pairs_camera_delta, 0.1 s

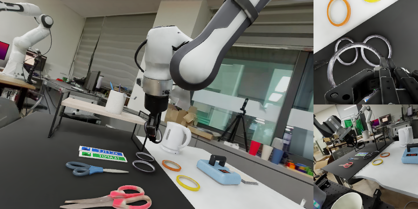R -12 114 540, -8 91 42, -20 39 -90, 6. Camera 264, 30 -95 0

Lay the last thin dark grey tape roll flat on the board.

position x=+16 y=+24 z=-11 rotation rx=-7.7 ry=-1.9 rz=-10.5 grip=-6
